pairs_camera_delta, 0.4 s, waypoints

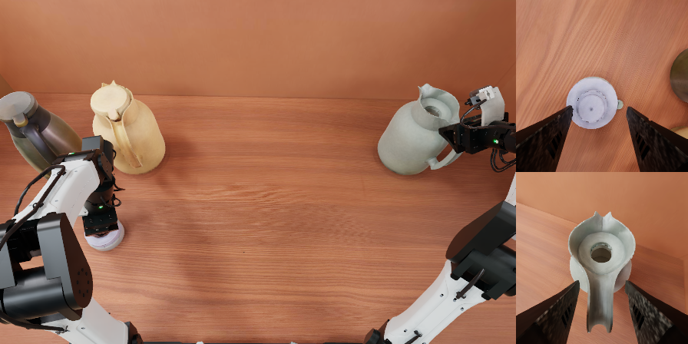R 466 -106 782, -28 -28 92, 93 -33 18, 64. L -389 118 802, -38 54 75, -38 -83 40, 69. Camera 840, 2 -50 -87

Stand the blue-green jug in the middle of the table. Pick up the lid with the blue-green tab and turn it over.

R: position x=-3 y=+5 z=+23 rotation rx=-1.6 ry=-1.0 rz=+0.6 | L: position x=+1 y=+18 z=+8 rotation rx=-2.5 ry=+1.0 rz=+0.4 grip=+1
